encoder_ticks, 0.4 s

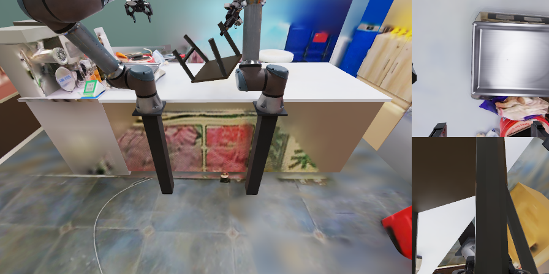R joints 91 -69 69 -44 -65 -124, 437 -93 337, -66 42 -62, -73 -53 42, 34. L joints 73 -125 113 -102 -82 -15, 372 413 411, 44 1 -90, -1 100 0, 88. Camera -962 -5 534, 79 2 -61, 2 -100 -1
3088,1264,2830,1551,1311,634,34,2875,623,3333,886,1113,1872,88

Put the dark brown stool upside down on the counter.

3044,1272,2870,1550,1317,555,0,2875,623,3333,886,1113,1872,88
